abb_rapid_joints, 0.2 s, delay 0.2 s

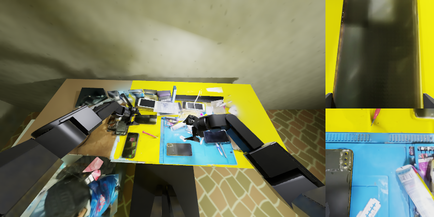R joints -7 30 26 -90 -18 65 34, 392 -114 123, 1 67 -75, 100 -2 -1, 98. L joints 34 -28 -54 43 -18 -57 23, 510 202 13, 0 -64 -77, -100 0 0, 80. Torso joints 0. Base. Camera 218 24 677, 50 0 -87, 0 -100 1
T_ROB_R: MoveAbsJ [-7.1,30.3,26.3,-90.3,-17.7,65.3,34.1], vmax, fine, tool0;
T_ROB_R: g_MoveTo 98.5;
T_ROB_L: MoveAbsJ [34.0,-27.6,-54.3,43.2,-17.5,-56.9,23.2], vmax, fine, tool0;
T_ROB_L: g_MoveTo 80.5;
Set_torso [0.0];
Set_base [0.0,0.0,0.0];

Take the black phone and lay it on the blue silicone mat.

T_ROB_R: g_MoveTo 100.0;
T_ROB_L: MoveAbsJ [29.8,-31.2,-48.6,54.3,-8.3,-63.6,8.2], vmax, fine, tool0;
T_ROB_L: g_MoveTo 40.1;
Set_base [0.0,0.0,-0.1];
